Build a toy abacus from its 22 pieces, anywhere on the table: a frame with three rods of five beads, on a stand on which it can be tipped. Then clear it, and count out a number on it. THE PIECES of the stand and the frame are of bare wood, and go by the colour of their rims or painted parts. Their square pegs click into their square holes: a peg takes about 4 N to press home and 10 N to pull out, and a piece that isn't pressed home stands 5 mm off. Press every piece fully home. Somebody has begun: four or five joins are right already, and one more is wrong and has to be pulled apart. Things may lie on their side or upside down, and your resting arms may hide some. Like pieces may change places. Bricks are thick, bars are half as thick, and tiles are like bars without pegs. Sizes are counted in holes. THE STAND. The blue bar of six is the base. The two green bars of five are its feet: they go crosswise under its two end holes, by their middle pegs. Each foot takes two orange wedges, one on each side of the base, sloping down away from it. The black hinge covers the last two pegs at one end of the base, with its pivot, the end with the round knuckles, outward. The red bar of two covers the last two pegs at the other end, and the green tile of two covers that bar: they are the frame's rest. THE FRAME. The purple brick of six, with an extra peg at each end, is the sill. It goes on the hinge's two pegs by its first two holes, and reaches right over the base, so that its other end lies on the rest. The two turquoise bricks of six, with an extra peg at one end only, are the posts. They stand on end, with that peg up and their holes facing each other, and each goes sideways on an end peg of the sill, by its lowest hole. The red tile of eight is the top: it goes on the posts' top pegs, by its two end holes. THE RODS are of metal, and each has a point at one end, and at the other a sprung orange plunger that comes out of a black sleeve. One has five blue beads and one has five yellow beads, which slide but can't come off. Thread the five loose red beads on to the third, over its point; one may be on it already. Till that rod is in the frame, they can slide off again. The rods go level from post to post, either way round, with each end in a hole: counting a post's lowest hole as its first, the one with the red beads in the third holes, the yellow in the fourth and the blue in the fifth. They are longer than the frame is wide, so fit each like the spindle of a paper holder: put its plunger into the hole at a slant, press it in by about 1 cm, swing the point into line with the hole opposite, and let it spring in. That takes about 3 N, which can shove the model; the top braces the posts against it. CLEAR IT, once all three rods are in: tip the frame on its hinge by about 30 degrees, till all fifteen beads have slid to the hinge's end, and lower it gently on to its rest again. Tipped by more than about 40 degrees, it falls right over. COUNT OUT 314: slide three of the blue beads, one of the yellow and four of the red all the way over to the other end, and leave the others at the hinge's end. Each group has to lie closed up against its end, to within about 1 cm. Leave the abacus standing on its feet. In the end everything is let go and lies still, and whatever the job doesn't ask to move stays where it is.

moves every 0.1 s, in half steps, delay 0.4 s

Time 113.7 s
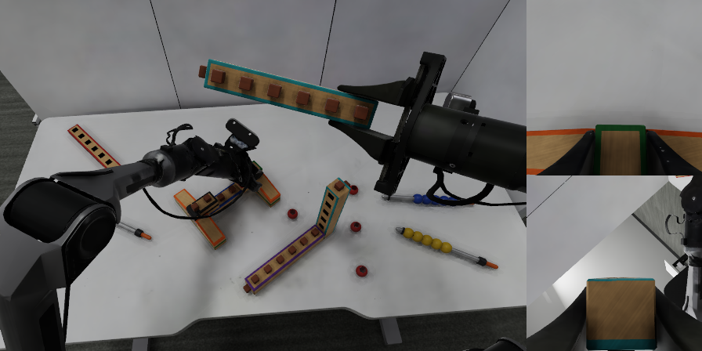C557 R519574318421521558475575439032 L492668360548578540565500424031

L500498500500500500516
L500498500500500500514
hold
hold
hold
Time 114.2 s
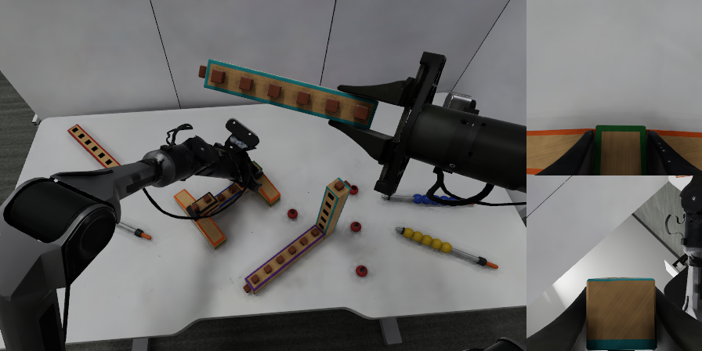C557 R519574318421521558475575439032 L491668360548578541565500424038

hold
L498480495
L494460490
L501442466497504498500
L508426445492506498500
L523434410486510501500
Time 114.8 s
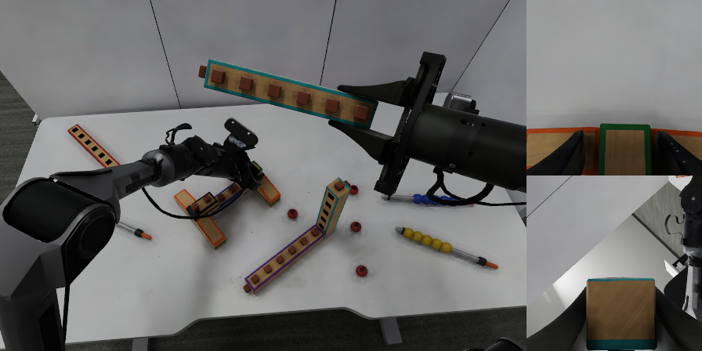C557 R519574318421521558475575439032 L491668361547578541565500424045

L536448380479512504500
L540470355474512510500
L538484342469512515500
L538494347470508524516
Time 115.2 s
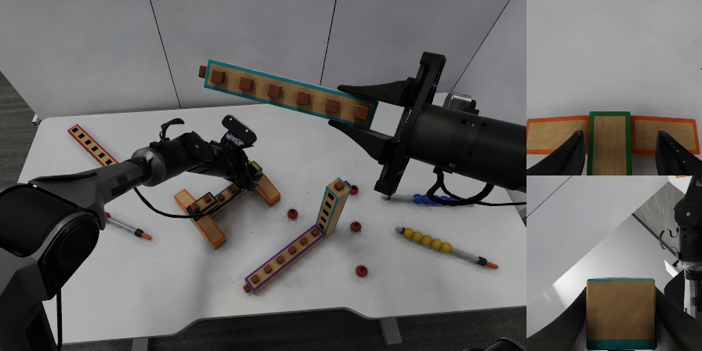C557 R519574318421521558475575439032 L490661355547580537563498422045

L536500355472506530516
L541510386480500535509
L546516411486496538500
L547522446496492532500
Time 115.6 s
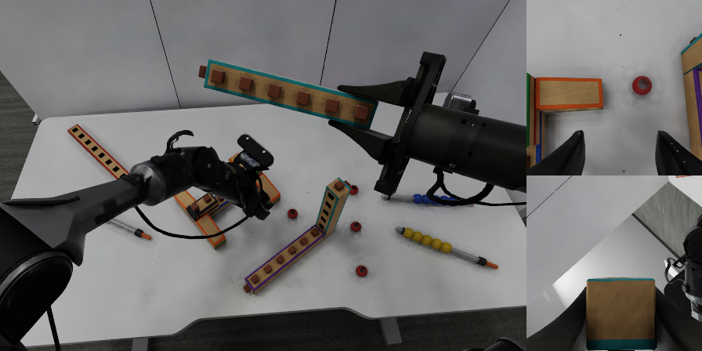C557 R519574318421521558475575439032 L496657332543588520557491418049

L543536465501490526500
L528542483503492515500
L518542496504496505500
L512522502
